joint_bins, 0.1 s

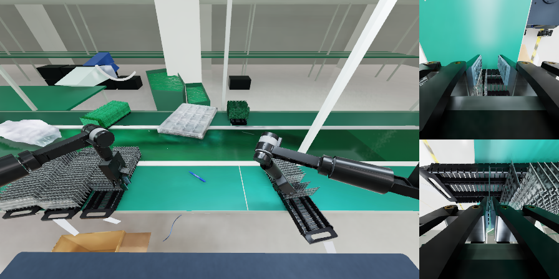R joints -16 64 -81 49 110 -46, 480 -395 123, 11 -63 -77, 99 16 1, 2. L joints 8 35 -84 -86 83 59, 532 439 93, 1 0 -100, -100 -2 -1, 30. Torso joints 270. Base. Camera 107 1 750, 77 0 -63, 0 -100 0

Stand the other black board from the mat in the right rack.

127 128 128 127 128 128 0 128 128 128 128 128 128 98 128 128 128 128
